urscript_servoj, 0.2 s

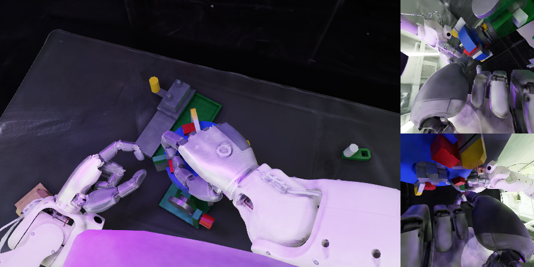R joints 125 -25 -47 121 -76 -37 -26, 360 98 246, 11 62 -78, -85 -35 -40, 0, tips -35 -93 188, -35 -95 192, -21 -75 99, -2 -79 92, 15 -87 82. L joints -22 -37 82 114 -86 -13 21, 351 156 193, 40 -92 -5, 92 40 2, 19, tips -44 83 195, -42 109 196, -20 75 102, 0 77 96, 19 83 84. Camera 187 3 796, 38 9 -92, 24 -97 0
servoj([2.1776, -0.4399, -0.8174, 2.1153, -1.3310, -0.6480, -0.4477]) # right
rq_move(255) # right
set_thumb([-0.035, -0.093, 0.188]) # right
set_index([-0.035, -0.095, 0.192]) # right
set_middle([-0.021, -0.075, 0.099]) # right
set_ring([-0.002, -0.079, 0.092]) # right
set_little([0.015, -0.087, 0.082]) # right
servoj([-0.3835, -0.6536, 1.4372, 1.9940, -1.4938, -0.2267, 0.3677]) # left
rq_move(205) # left
set_thumb([-0.044, 0.083, 0.195]) # left
set_index([-0.042, 0.109, 0.196]) # left
set_middle([-0.020, 0.075, 0.102]) # left
set_ring([0.000, 0.077, 0.096]) # left
set_little([0.019, 0.083, 0.084]) # left

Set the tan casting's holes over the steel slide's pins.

set_thumb([-0.036, -0.093, 0.188]) # right
servoj([-0.4164, -0.7171, 1.4852, 2.0044, -1.4994, -0.1997, 0.3757]) # left
rq_move(190) # left
set_thumb([-0.043, 0.083, 0.195]) # left
set_index([-0.042, 0.109, 0.195]) # left
set_ring([0.000, 0.077, 0.095]) # left
